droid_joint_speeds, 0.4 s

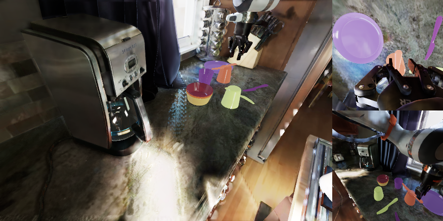R joints -27 23 -8 -96 4 119 -106, 555 -363 129, 0 0 -100, -94 34 0, 45. Camera 258 541 428, 52 -60 -61, -75 -67 1

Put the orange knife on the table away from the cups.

[-0.01, 0.06, 0.02, -0.06, 0.01, 0.13, -0.05, 0.50]
